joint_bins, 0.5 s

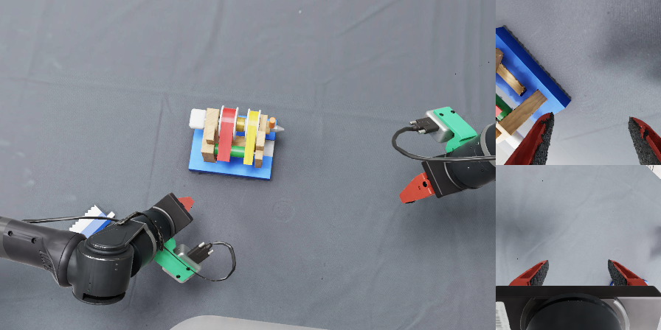R joints 35 133 -63 9 -77 44, 361 -201 171, -18 28 -94, -37 87 33, 80. L joints -6 134 -33 63 90 39, 313 169 79, 42 -18 -89, -58 70 -41, 55. Camera 206 41 921, 22 2 -97, 9 -100 0

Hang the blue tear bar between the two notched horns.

133 111 157 107 124 186 209 122 123 126 110 129 177 143
